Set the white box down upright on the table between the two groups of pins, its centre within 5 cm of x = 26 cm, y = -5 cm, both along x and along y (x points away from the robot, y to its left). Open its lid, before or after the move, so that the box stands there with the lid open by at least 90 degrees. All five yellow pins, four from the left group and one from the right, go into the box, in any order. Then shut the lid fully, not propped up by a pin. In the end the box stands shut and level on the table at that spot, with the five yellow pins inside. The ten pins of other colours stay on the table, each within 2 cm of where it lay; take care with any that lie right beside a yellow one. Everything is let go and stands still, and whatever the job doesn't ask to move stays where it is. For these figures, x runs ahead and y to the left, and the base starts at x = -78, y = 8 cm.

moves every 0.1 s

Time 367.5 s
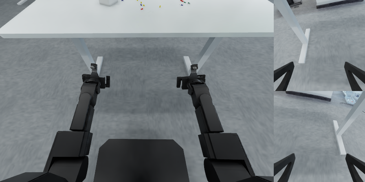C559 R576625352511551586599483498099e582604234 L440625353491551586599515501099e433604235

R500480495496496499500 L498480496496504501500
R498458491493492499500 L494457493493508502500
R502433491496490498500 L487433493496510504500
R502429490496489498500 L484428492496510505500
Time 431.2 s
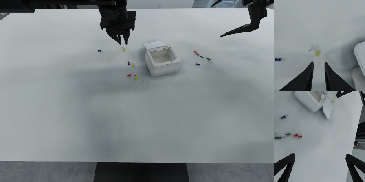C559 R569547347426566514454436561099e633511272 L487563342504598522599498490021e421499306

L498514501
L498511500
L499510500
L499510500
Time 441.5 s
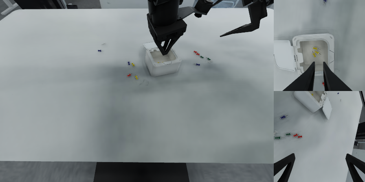C559 R569547347426566514454436561099e633511272 L521556319521598503517500401016e435491309

L479507494499516500500
L482505494499516500500
L482506494499516501500e487499495
L482507495499516501505e489498496
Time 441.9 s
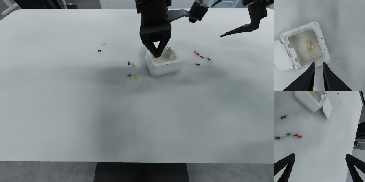C559 R569547347426566514454436561099e633511272 L516555315521598497488499401017e429491307

L482506498500516501505
L482502499500515500505
L482503498500515500500
L482504498500515500500
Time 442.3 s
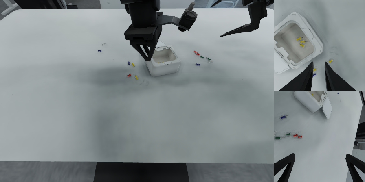C559 R569547347426566514454436561099e633511272 L509556312519598492462499407022e426491306

L483505496499515500500
L484505497500515500500e494500498
L485505496499516500500e495501498
L484506496499516501500
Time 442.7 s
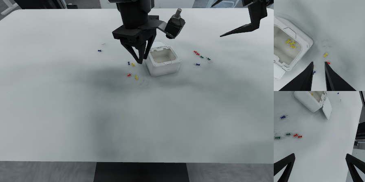C559 R569547347426566514454436561099e633511272 L504556309516598487439500421022e424492305

L485507497500515500500
L488512495499511500504
L491518493498508500504
L494516493498504500500
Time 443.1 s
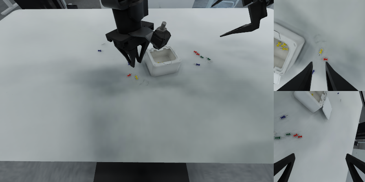C559 R569547347426566514454436561099e633511272 L500559308513598486427500432025e423494306

L498514493
L499514495
L500516492
L500515491497502500500
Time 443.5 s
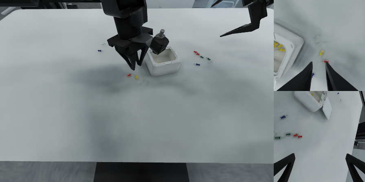C559 R569547347426566514454436561099e633511272 L500562309513598486428500431025e423497307

L500513491
L501514491
L501514490
L501512490
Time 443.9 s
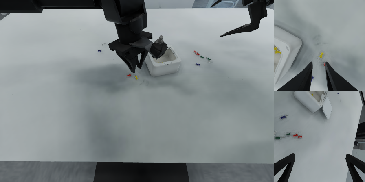C559 R569547347426566514454436561099e633511272 L500565309513598485428500431025e423500307

L501509490
L501507491
L501506491
L501506492
L500506492
L500506492
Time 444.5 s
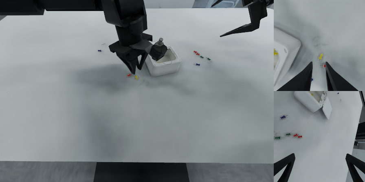C559 R569547347426566514454436561099e633511272 L500566308513598485427499431025e423500307

L500505493
L500503496
L500501498
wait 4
L500505502
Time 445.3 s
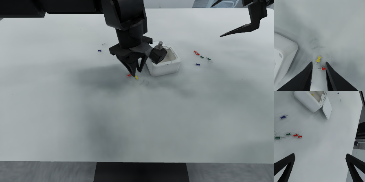C559 R569547347426566514454436561099e633511272 L500567306513598484426499432025e423502308

L499509504
L500511503
L502508503
L502505502
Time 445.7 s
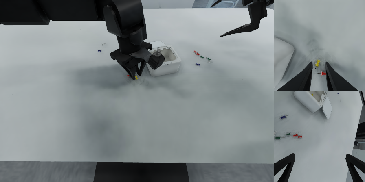C559 R569547347426566514454436561099e633511272 L500571306513598483426498433025e423505308

L502504501
L502504501
L502504501
L502503501
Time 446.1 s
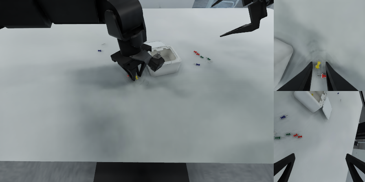C559 R569547347426566514454436561099e633511272 L500572306513598483426498432025e423506308

L502502501
L502501501
L502502501
L501502501500499500475
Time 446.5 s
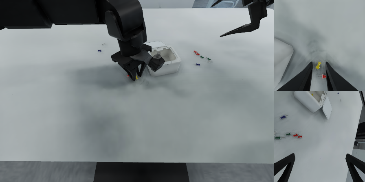C559 R569547347426566514454436561099e633511272 L500572306514598484427499432019e423506308

L501502500500499500475
L500502500500500500489
L500502499500501500492
L500502500500500500492
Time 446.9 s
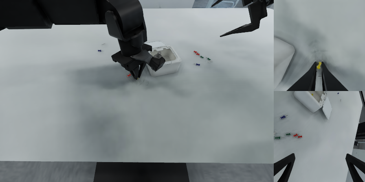C559 R569547347426566514454436561099e633511272 L500572306514598484427499432009e423507308

L500502500500500500492
L497495502
L495487505
L494475509
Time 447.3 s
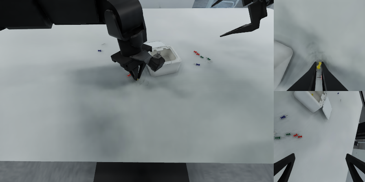C559 R569547347426566514454436561099e633511272 L500571305514597481425498434009e423506308

L493467514502498500492
L494474516504497500492
L494489514503496501492
L494496510501496501492
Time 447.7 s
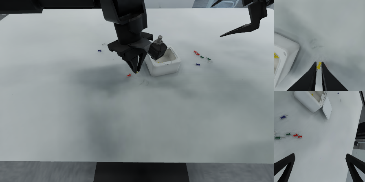C559 R569547347426566514454436561099e633511272 L500564306514597482425499434009e423500307

L495497509501497500492
L496497509502497500492
L496496509502497500492
L497496507
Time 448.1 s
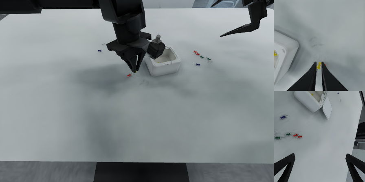C559 R569547347426566514454436561099e633511272 L499564307514597483426499433009e422500307

L499496505
L499498503
hold
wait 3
L509489504500494500492
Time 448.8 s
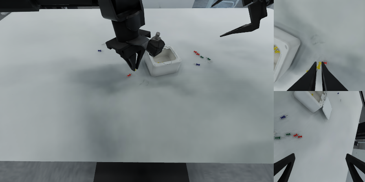C559 R569547347426566514454436561099e633511272 L499563308515597483428499431009e422498306

L518479508500488500492
L524480513502487501492
L528489510501487501492
L530499507499486501492
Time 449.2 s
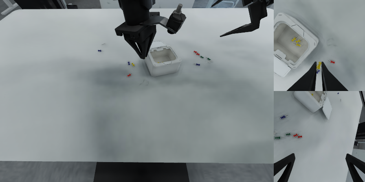C559 R569547347426566514454436561099e633511272 L507555314519598488446500416009e426491306

L529501509499485501492
L529502510500485501492
L530503509500485501492
L529504507499486501492
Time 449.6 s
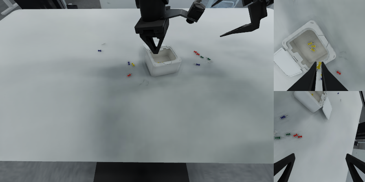C559 R569547347426566514454436561099e633511272 L517555319521597493470500405009e433490308

L527506507500485501492
L520516503500492501492
L514524497
L509530496
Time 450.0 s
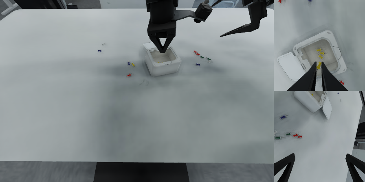C559 R569547347426566514454436561099e633511272 L522559323522598498482502402009e438490309

L507535493497501501492
L506525492497501501514
L506514492498502501508
L507506493499502500506
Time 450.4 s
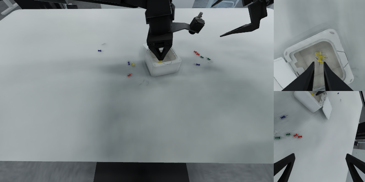C559 R569547347426566514454436561099e633511272 L522565323521598497483501402017e439494311

L507506493
L507506493
L507506493
L506496494
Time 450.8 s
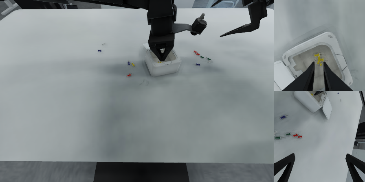C559 R569547347426566514454436561099e633511272 L523565322521598496481500402017e440494311

L503486496
L501473500
L500464503
L501470506
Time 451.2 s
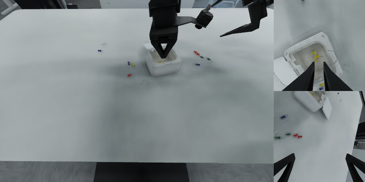C559 R569547347426566514454436561099e633511272 L523558320519598494481498402017e440491310

L501485506
L499496503
L499496503
L499496503
L499497502
L500497501
L500498501
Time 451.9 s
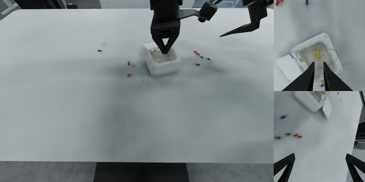C559 R569547347426566514454436561099e633511272 L524556321520598495481499402017e439489309

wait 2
L485501500500504500500
L470504501500508500500
L466505504500505500500
L466506502500505500510
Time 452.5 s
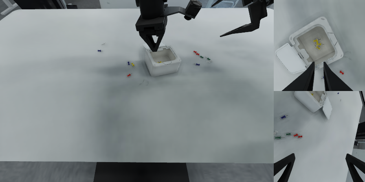C559 R569547347426566514454436561099e633511272 L514556323520598494473500404018e432490307

L466507498500510501510
L461506497499510500506
L472506499499505500500
L477512499498504500505
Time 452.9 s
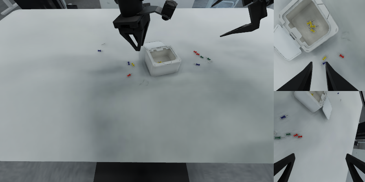C559 R569547347426566514454436561099e633511272 L502555324519598493461501408026e423491304

L479516497498507501505
L477517499498505501500
L482512501
L493514499
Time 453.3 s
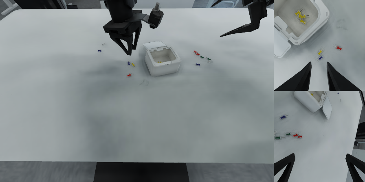C559 R569547347426566514454436561099e633511272 L496559323517598492455500411030e419493304

L499517497
L500518495
L501515494
L501513494
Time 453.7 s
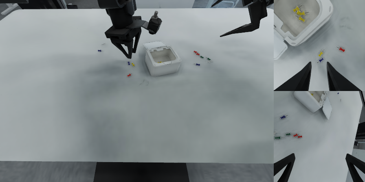C559 R569547347426566514454436561099e633511272 L496563324518598492456500410030e419496305

L501513494
L501514493
L502513493
L501510492498502499500
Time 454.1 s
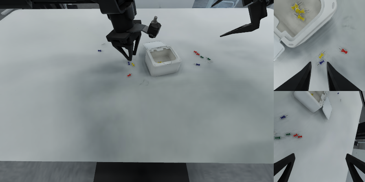C559 R569547347426566514454436561099e633511272 L496565324518598492456500410030e419498305

L502507492498503499500
L501506493
L500506494
L500506494
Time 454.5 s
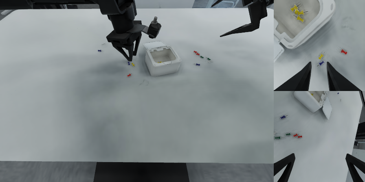C559 R569547347426566514454436561099e633511272 L496565324518598491456500410030e419498305

L501506494
L500505495
L500503496
L500502498
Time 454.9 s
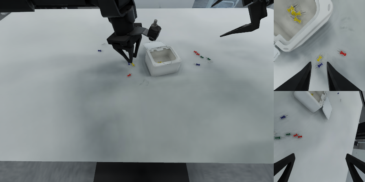C559 R569547347426566514454436561099e633511272 L496567323518598490455499411030e419499305

L500501499
hold
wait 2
L501505501
L502509502
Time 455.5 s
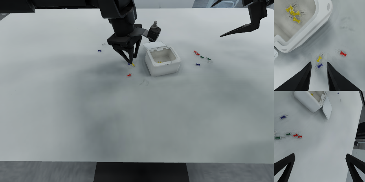C559 R569547347426566514454436561099e633511272 L496568322518598490454499411030e419500305

L503510501
L504508502
L503505502
L503504501
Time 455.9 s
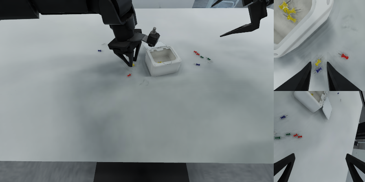C559 R569547347426566514454436561099e633511272 L496571322518598489454499411030e419502306

L503503502
L503502502
L504502501
L504501501
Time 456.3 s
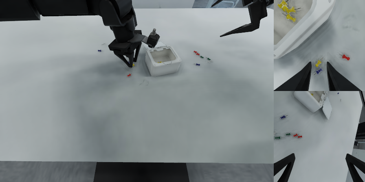C559 R569547347426566514454436561099e633511272 L496571322518598489454499411030e419503306

L503501500
L503501500
L504502500
L504503499
L504503499
